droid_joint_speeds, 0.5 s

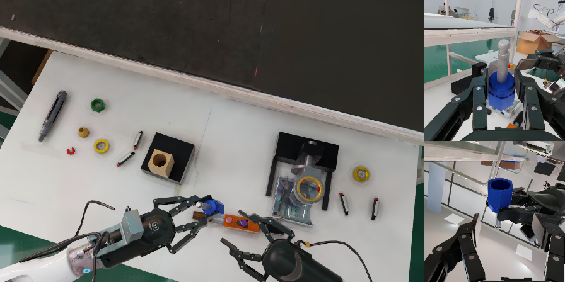R joints 45 -46 -86 45 17 -82 94, 318 -22 203, 37 93 3, -88 36 -31, 64. L joints -25 42 59 -68 -13 62 68, 348 33 214, 56 -83 4, -83 -55 11, 33. Camera 232 5 931, 34 7 -94, 20 -98 0

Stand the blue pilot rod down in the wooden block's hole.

[-0.02, 0.01, 0.01, -0.01, 0.01, -0.01, -0.01, 0.32, 0.03, -0.01, -0.01, 0.01, 0.01, 0.09, -0.01, 1.00]
